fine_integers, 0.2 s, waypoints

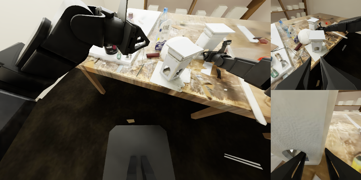R 766 -548 50, 97 -3 -26, -3 -100 0, 51. L 483 -4 285, 43 -80 -42, -88 -47 0, 25. Base. Camera 216 26 418, 51 0 -86, -1 -100 0
76561,-54770,5044,24802,-367,19011,5075,48315,-427,28522,19381,-11617,12460,2543,0,0,0

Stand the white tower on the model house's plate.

76561,-54770,5044,24814,-364,19001,4894,48322,-433,28520,19403,-11623,12455,2594,-15,6,-4
